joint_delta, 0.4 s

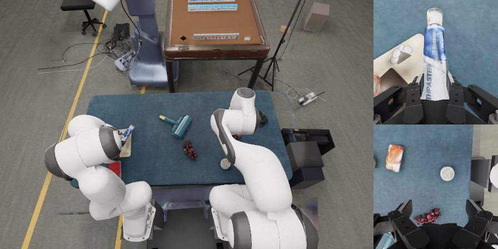R joints -1 -40 0 -154 1 112 45, 322 -254 306, -4 2 -100, -100 3 4, 85. L joints 18 3 3 -154 -75 160 76, 402 398 94, 38 -21 -90, -49 -87 0, 35. Camera -154 -42 1238, 50 1 -86, -1 -100 -2

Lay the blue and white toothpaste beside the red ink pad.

L539469532486768339649465
